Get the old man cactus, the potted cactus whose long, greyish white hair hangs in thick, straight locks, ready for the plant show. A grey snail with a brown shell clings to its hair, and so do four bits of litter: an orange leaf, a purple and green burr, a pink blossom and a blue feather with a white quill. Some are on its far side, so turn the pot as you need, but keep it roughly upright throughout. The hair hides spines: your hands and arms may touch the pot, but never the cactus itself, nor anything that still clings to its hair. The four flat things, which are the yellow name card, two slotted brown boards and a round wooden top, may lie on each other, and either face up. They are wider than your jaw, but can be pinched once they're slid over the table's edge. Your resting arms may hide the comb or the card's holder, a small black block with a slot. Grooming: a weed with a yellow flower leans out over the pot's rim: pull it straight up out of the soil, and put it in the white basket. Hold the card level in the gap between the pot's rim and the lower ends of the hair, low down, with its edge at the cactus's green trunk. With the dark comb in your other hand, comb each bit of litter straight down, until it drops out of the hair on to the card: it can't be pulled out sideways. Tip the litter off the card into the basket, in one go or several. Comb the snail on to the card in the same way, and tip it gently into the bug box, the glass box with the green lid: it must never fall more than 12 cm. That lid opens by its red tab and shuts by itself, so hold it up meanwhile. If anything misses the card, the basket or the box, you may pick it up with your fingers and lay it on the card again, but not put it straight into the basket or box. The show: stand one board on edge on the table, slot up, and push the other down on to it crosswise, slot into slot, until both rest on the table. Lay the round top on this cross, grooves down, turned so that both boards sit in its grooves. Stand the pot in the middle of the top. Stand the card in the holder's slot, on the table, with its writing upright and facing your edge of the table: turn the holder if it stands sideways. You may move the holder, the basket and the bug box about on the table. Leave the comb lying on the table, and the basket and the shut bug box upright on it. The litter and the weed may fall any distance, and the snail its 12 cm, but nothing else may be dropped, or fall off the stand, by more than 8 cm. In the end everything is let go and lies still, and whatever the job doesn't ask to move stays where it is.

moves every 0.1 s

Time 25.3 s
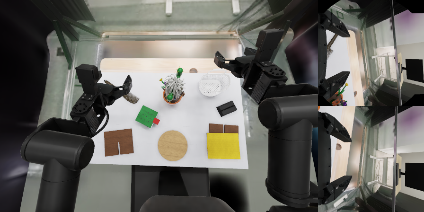C579 R570628337491557582599500511108e577590201 L455628314512557581598504483108e435580181

R500502494498500500460 L502501500500503501460
R501504488497500500460 L505502501499506502460
R502508474494501500460 L510505502498514504460
R502513461490502499471e516493480 L515506504498520505460e457493523
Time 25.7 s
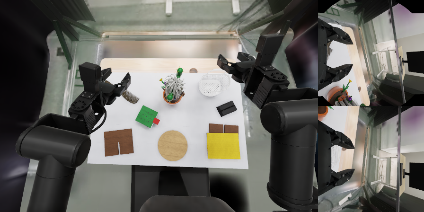C579 R570631329492563577600501509068e578590197 L459630315522559578595506469065e428579185

R502516449487502499488e517491475 L516508505497526507474e448490533
R504519441486501499495 L521509505496530508485
R504520438485502500500 L520509506497531509495
R504520437485502499500 L521509507497531509500
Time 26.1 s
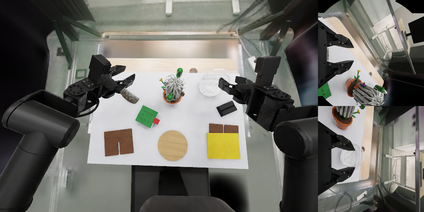C579 R571639305495578563600501507060e580586187 L468634316546566559571512431046e409575202

R504519439485502499500e503488473 L519510507497531509500
R503520437485502500500e504488475 L520509507497532509500
R507519438485502499500 L520510507497531509500
R505520437484502499500 L520509508498531509500
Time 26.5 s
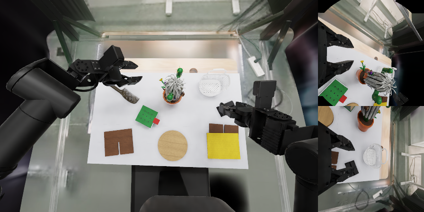C579 R573647280497590544600502504060e580581177 L477638317558575530530514406046e402570224

R503520438485503499500 L520509508498531509500
R503520438485503499500 L520509509497531509500
R502520436484502500500e501486480 L522508509497531508500
R503519438485502500500e506485481 L522508509497531508500
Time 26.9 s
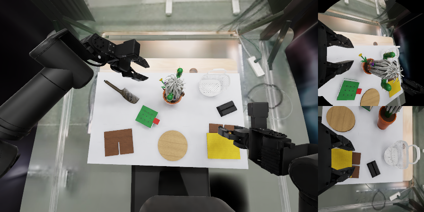C579 R573655255498597524600502500060e578577169 L485642318555583499483510402046e409570245

R508520438485502498500 L520508509497529508500
R506520438484502499500 L520508509497528507500
R504516449487502500500e510489489 L516507508498524506500
R508514459490501498500 L513505507499519506500
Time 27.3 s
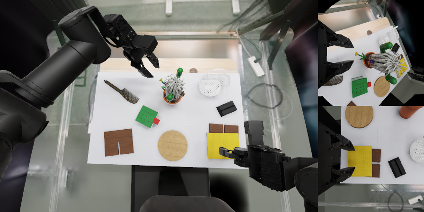C579 R575662233499600505600501497060e581572164 L493645320542587476447503416046e423568263

R503509473493501499500 L507504505499512504500
R500506482495501500500 L505502503499507502500
R502503492 L501502501499503501500
R501501496e507497499
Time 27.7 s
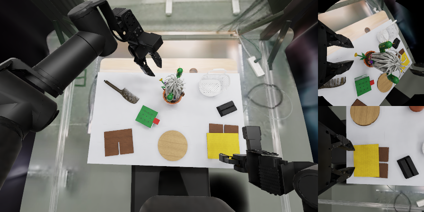C579 R574664227499600500600501496060e581571162 L495646322538588471439500421046e430567268

R501500498e506497499
R502501498
hold
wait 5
R501502506 L502505498
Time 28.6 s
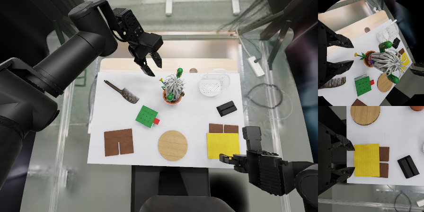C579 R575664227500600499600500496060e583571164 L495646321537588471439500421046e430567268

R501504513 L504510496
R501507531 L507519493
R502511544 L509526490500501501500
R504514553 L510529488
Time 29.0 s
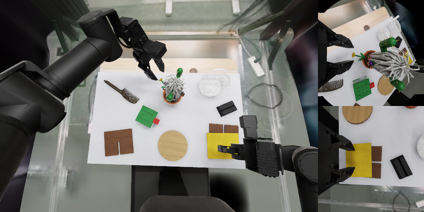C579 R576668238500600498600500496060e586578175 L498654319537589472438500421046e433569268

R503514556 L510527488
R502514557 L506520491
R502513558 L504514494
R501515552e515509548 L502507497
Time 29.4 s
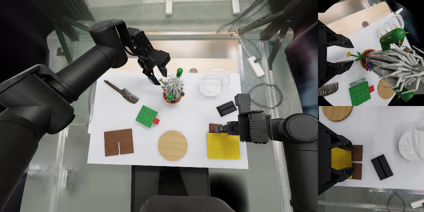C579 R577675259500600499600500496060e589586194 L501661316537588471438500422046e437571268

R501517546e519503544 L500503498
R502517527
R500515513
R499511504
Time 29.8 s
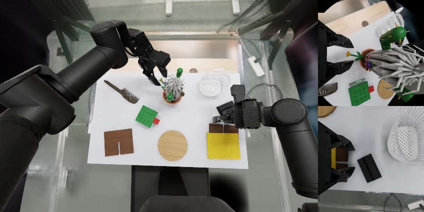C579 R577681268500600499600500496060e595586205 L501661316537588471438500422046e437571268

R499505502e516494505
R500503502e519492505
R503503500
hold
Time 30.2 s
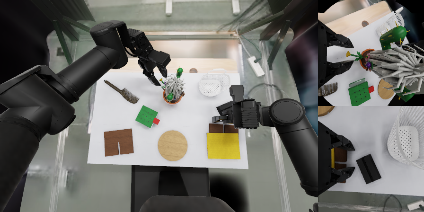C579 R577682269500600499600500496060e599585206 L501662316537588471438500422046e437571268

hold
hold
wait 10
R500500498 L500500500500500500460
R500499496 L500500500500500500460
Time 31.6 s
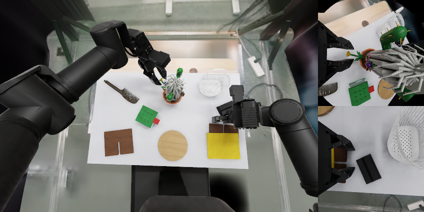C579 R577683268500600499600500496060e600584205 L501662316536589471438500421027e437571267

R500499484 L500500500500500500465
R499499474e514490479 L500500500500500500482
R498500469e515488476 L500500500500500500482
R500500468 L500500500500500500482
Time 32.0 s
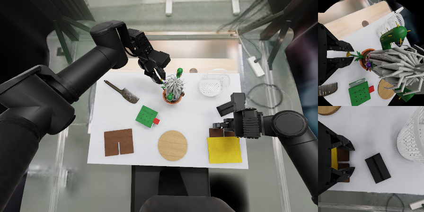C579 R577682259500600500600500496060e603581198 L501662316536588471438500421019e437571267

R498500468 L500495500
R498500469 L500491500
R498499470 L501487500
R498499471 L501486500
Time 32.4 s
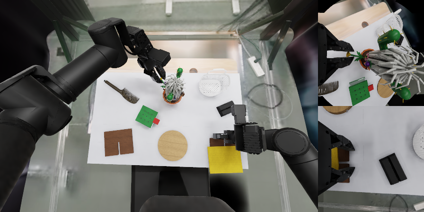C579 R576682247500600500600500496060e605577189 L500658316536589471438500422019e435570267

R499496483 L499485503
R499493493 L496486507
R500495489 L488489520
R499498477 L481492531
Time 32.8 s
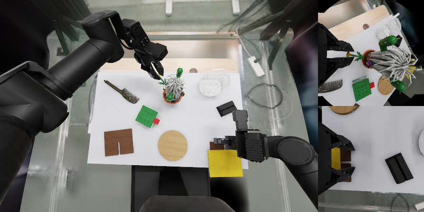C579 R576681242500600500600500496060e606574184 L497654320536588471437500422019e435569269

R498499473 L502479530500494500490
R498499477 L526464525500490500490
R499499484 L545456517501490498490
R498499488 L547455514501490499490
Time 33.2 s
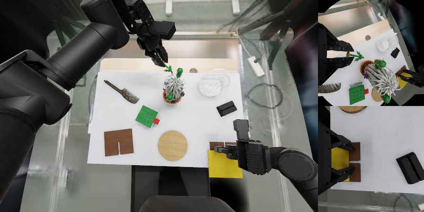C579 R576681234500600499600500496060e608570179 L506641329539589476450499414019e438566272

R498498495 L550456510501490499490
R498496499 L551458509501489498490
R499481501502501501500 L555470501501487498490
R499467500503503503500 L559481493501486499490e527502503
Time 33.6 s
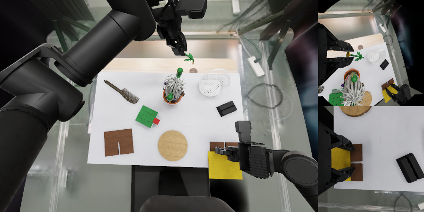C579 R576676233498600501600502495060e608565174 L526628332544589485468500405019e446567273

R499470479509513510500 L560500479500488499490e528508497
R500479459515522515500e495426431 L555515472500489500490
R502484435513523516500e478417430 L550525468499489500490
R500485433512524517500 L548527466499489499490
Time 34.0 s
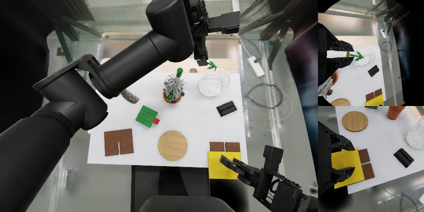C579 R574667221479594528591529470060e604542153 L547634323546589495486501401019e458571270

R502491439512525517500 L540523470499491500490
R504498445512526517500 L535519473498493500490e518499499
R503506456513526516500 L523513484499495500490e506491510
R502511463513525516500 L510507494501498501490
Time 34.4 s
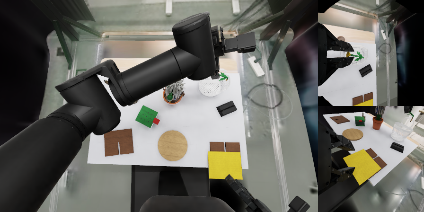C579 R574665203471578556564559451060e588533143 L559641314547588498496500400019e465573268

R501519475514525517500e478533502 L505502498
R502525484515525517500e484548511 L501501498
R499529490515524517500
R499531494515524517500 Le498494506
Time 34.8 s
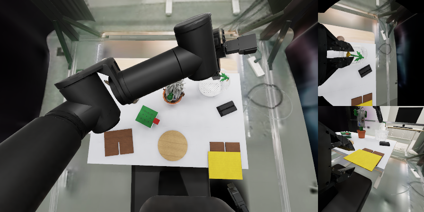C579 R575673195479555581527583451060e580550147 L560642314547588499497500400019e465572269

R499528498512520514500 Le498493507
R500525501510516511500e492555540 L499499502
R500517503507511507500e498541534
R496514504503504504500
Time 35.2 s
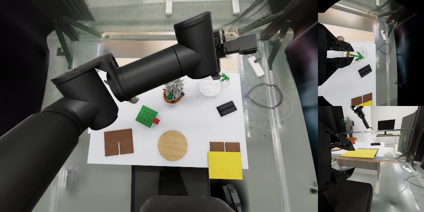C579 R575681194490542590506591459060e575569159 L560641314547588499497501400019e464570270

R498506504502502502500
R499503503
R499501502
R499501502
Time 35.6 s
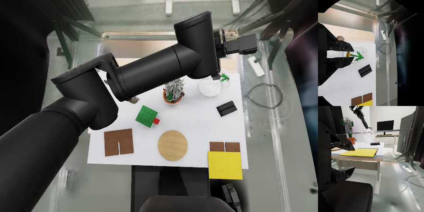C579 R575682194491541591505591459060e575572162 L560641314547588499496500400019e464570270

R498501503
R498500503
R499500502
R499500503
R499500502
R499500502
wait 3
R499500506
R499500510
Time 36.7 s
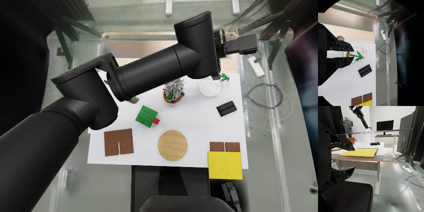C579 R575682196491541591504591460060e575571162 L560641314547588499496500400019e464570270

R499499517
R500498523
R500497526501500501500
R501497524e512494497
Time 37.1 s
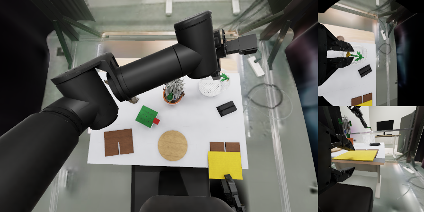C579 R575682205491540591503591460060e576569160 L560641314547588499496500400019e464570270

R501498517e513496499
R496499511
R497500504
hold
